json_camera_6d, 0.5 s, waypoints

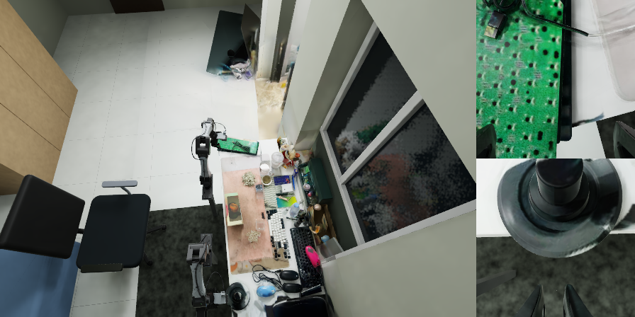R -108 822 1453, 52 35 78, 11 88 -46, 16. L -142 -123 1963, 45 49 75, -13 86 -49, 80. Camera 1750, 0 -48 -88
{"right": {"position": [-0.108, 0.822, 1.453], "rotation": [0.848, -0.326, -0.418, 0.109, 0.879, -0.465], "gripper": 0.016}, "left": {"position": [-0.142, -0.123, 1.963], "rotation": [0.884, -0.125, -0.452, -0.128, 0.863, -0.489], "gripper": 0.080}}

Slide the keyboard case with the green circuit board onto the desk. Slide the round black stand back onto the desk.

{"right": {"position": [-0.108, 0.823, 1.453], "rotation": [0.846, -0.328, -0.420, 0.110, 0.878, -0.465], "gripper": 0.016}, "left": {"position": [-0.193, -0.164, 2.000], "rotation": [0.837, -0.113, -0.535, -0.187, 0.861, -0.474], "gripper": 0.080}}
